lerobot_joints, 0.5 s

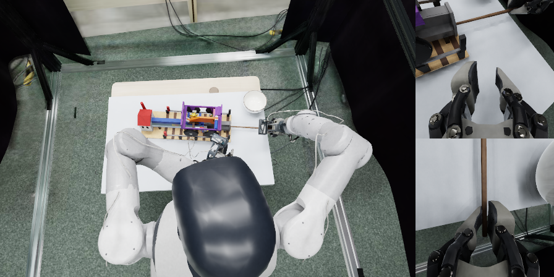R joints 23 -56 -88 -81 -28 -18 -26, 475 -294 27, 28 49 -82, 96 -12 25, 6. L joints 7 -84 41 -109 -50 37 47, 358 -106 87, 64 -59 -49, -55 -80 25, 24. Camera 9 16 1235, 33 -2 -94, -5 -100 0
{"right_j1.pos": 23.3, "right_j2.pos": -55.9, "right_j3.pos": -87.5, "right_j4.pos": -81.2, "right_j5.pos": -27.6, "right_j6.pos": -18.5, "right_j7.pos": -25.8, "right_grip.pos": 5, "left_j1.pos": 7.2, "left_j2.pos": -83.8, "left_j3.pos": 40.7, "left_j4.pos": -109.0, "left_j5.pos": -50.1, "left_j6.pos": 36.7, "left_j7.pos": 47.0, "left_grip.pos": 19}

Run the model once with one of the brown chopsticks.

{"right_j1.pos": 23.1, "right_j2.pos": -57.1, "right_j3.pos": -86.3, "right_j4.pos": -82.4, "right_j5.pos": -26.2, "right_j6.pos": -17.9, "right_j7.pos": -24.2, "right_grip.pos": 0, "left_j1.pos": 7.2, "left_j2.pos": -83.8, "left_j3.pos": 40.7, "left_j4.pos": -109.0, "left_j5.pos": -50.1, "left_j6.pos": 36.7, "left_j7.pos": 47.0, "left_grip.pos": 19}
